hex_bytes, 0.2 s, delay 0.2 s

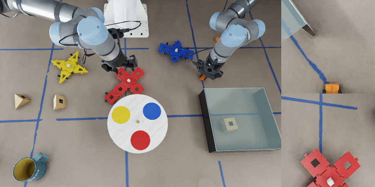R -36 693 427, 28 95 15, 96 -29 3, 72. L 365 803 469, 0 100 0, -82 0 57, 22. Camera 819, 4 91 41, 100 -5 0

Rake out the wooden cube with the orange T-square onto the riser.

8257D3721726961B722D26FF81E6B8802800A98FEF
